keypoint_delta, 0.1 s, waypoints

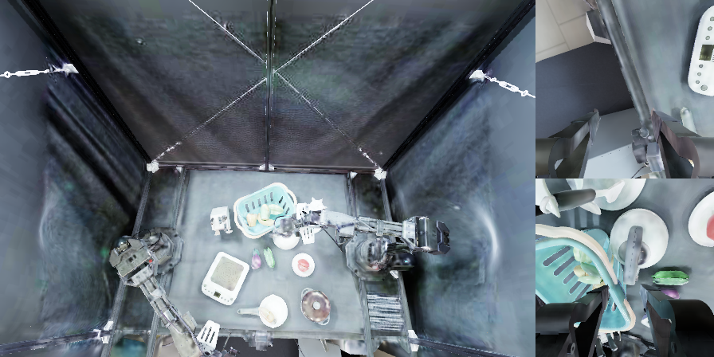R 124 1055 295, -38 91 14, 14 20 -97, 33. L -190 1071 -106, -2 100 2, 36 -2 93, 48. Camera 1232, 2 90 44, 100 -2 0

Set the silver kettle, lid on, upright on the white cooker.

R503498498499501494496498502 L499496501504500503502500494
